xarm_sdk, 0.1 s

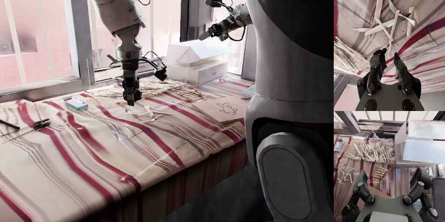R 459 -243 224, 82 13 -56, 14 -99 -3, 121. L 442 145 54, 0 0 -100, -78 62 0, 18. Camera -286 621 397, 69 -60 -40, -65 -76 1
right.set_servo_cartesian([459.2, -242.7, 224.3, -177.1, -56.2, 5.4])
right.set_gripper_position(850)
left.set_servo_cartesian([441.7, 145.4, 54.4, -180.0, -0.3, -128.6])
left.set_gripper_position(128)

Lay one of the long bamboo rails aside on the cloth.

left.set_servo_cartesian([447.3, 151.2, 49.6, -179.9, -0.5, -131.5])
left.set_gripper_position(127)
